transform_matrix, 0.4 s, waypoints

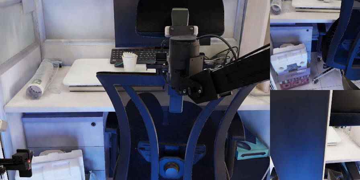R 443 -123 300, 100 -7 -2, -7 -100 2, 51. L 237 277 129, 96 -16 -22, -14 -99 10, 88. Camera -321 -18 510, 93 2 -37, 2 -100 0
right matrix: 0.019 -0.068 0.998 0.443 0.023 -0.997 -0.068 -0.123 1.000 0.024 -0.018 0.300; gripper: 0.051
left matrix: 0.232 -0.136 0.963 0.237 0.064 -0.986 -0.155 0.277 0.971 0.098 -0.220 0.129; gripper: 0.088

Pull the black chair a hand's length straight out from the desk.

right matrix: 0.019 -0.064 0.998 0.444 0.022 -0.998 -0.064 -0.122 1.000 0.023 -0.017 0.301; gripper: 0.000
